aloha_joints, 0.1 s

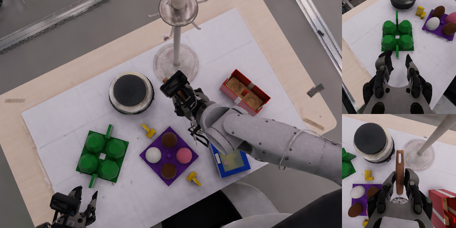R joints -77 -63 44 -94 -62 27 31, 422 -104 89, 69 20 -69, 28 -96 0, 23. L joints 96 -40 -52 -81 66 -15 20, 291 254 58, 60 -60 -53, -71 -71 1, 33. Camera 230 20 1024, 16 -8 -98, -46 -89 0
[1.669, -0.693, -0.907, -1.407, 1.152, -0.260, 0.348, 0.27, -1.344, -1.092, 0.773, -1.638, -1.089, 0.472, 0.533, 0.19]

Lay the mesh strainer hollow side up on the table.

[1.669, -0.693, -0.907, -1.407, 1.152, -0.260, 0.348, 0.28, -1.232, -1.149, 0.742, -1.557, -1.077, 0.466, 0.738, 0.00]
